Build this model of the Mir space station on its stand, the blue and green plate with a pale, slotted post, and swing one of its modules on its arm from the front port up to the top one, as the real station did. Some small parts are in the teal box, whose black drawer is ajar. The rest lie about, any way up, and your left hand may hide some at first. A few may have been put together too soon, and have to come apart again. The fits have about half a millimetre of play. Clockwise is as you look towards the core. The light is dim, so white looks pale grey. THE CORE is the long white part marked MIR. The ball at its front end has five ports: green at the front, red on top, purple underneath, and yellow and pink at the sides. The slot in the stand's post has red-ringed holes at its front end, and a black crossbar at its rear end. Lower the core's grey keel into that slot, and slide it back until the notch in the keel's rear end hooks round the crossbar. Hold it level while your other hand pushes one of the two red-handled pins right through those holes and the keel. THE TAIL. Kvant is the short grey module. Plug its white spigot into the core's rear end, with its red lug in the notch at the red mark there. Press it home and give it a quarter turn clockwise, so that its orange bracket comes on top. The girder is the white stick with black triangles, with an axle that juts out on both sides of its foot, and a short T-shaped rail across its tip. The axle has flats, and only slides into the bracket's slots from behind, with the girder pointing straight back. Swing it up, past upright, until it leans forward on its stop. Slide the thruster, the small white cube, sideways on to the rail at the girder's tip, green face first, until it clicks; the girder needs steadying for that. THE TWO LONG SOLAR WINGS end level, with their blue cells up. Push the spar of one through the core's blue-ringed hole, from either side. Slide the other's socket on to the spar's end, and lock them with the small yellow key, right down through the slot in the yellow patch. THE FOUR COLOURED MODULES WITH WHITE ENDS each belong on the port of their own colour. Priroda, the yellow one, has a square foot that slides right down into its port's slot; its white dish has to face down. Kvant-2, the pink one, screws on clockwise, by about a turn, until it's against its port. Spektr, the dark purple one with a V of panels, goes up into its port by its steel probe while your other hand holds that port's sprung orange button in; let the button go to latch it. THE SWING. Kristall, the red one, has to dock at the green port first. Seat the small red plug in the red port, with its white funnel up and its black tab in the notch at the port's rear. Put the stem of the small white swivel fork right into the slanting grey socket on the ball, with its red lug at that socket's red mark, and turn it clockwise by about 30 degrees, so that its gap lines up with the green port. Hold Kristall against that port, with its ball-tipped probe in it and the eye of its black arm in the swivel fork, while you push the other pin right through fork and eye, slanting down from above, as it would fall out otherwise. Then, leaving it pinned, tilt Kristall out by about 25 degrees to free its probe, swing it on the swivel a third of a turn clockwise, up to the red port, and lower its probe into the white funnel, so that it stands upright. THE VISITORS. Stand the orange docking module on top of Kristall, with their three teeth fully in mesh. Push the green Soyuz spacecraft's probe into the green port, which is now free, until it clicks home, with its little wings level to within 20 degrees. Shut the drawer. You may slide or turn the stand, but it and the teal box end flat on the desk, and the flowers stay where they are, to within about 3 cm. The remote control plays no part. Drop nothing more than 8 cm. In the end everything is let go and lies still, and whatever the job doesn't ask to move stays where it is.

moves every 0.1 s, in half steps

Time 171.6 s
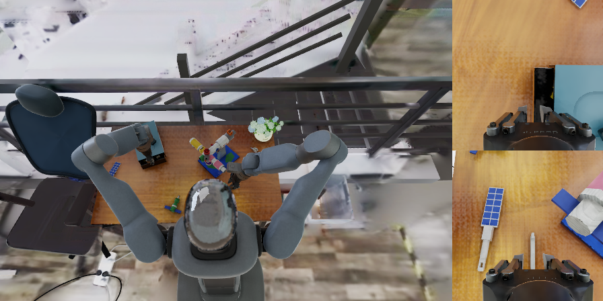C561 R503830377466594502504500600031e589693359 L399833413499600498463502593021e391690351

L506508499500502500478
L506504501500502500478
L506502499500502500488
L504502498
L504502498
L504502498
L504502498
L504502498
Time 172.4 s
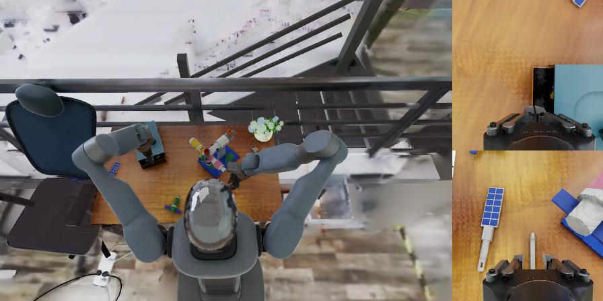C561 R503830377466594502504499600031e589693359 L399834413499600498463501593003e391691352

L504502498
L504502498
L504502498
L504502498
L504502498
L504502498
L510502485
L515502472
L519502462
L519502462
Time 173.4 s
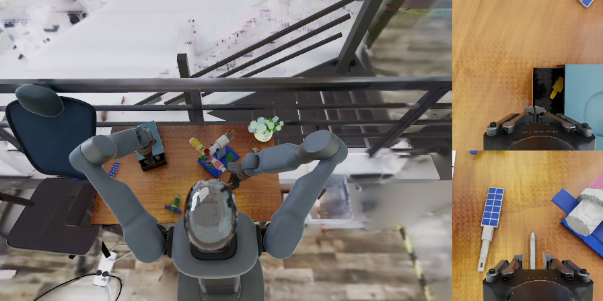C561 R503830377466594502504499600031e589693359 L400834409498600499464500593003e390689350

L519502460
L519502460
L519502460
L519502460
L519502460
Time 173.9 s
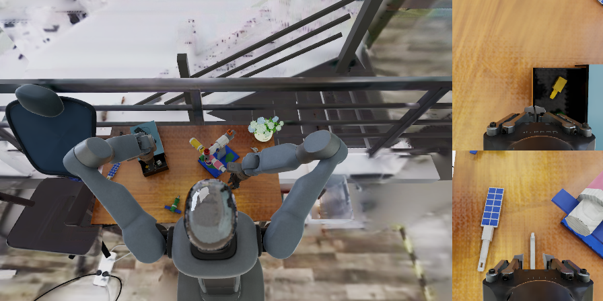C561 R503829377466594502504499600031e589693359 L404834400498600499464500593003e387687346

L519502460
L519502460
L519502460
L519502460
L519502458
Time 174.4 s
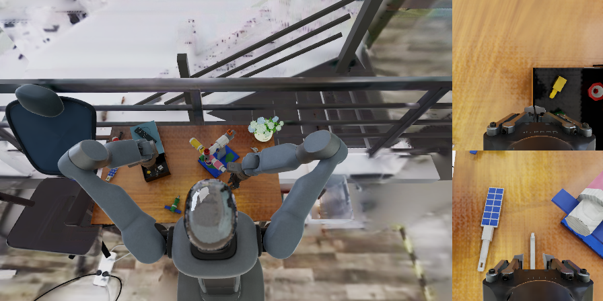C561 R503829377466594502504499600031e589693359 L407834393498600499464500593003e386685343

L517502458
L517502458
L517502458e505486493
L515502457e509484495
L515502455
